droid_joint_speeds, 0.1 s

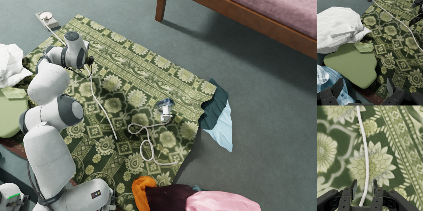R joints 21 60 -19 -63 27 129 -36, 805 -93 65, 17 10 -98, 53 -85 0, 38. L joints 7 -64 4 -161 -3 126 10, 353 275 396, 50 -2 -87, -1 -100 1, 89. Camera 103 -461 1050, 38 -13 -92, -5 -99 12

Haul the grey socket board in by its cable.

[-0.02, 0.09, 0.03, 0.06, 0.00, 0.02, 0.01, 0.58, 0.00, 0.00, 0.00, 0.00, 0.00, 0.00, 0.00, 0.00]
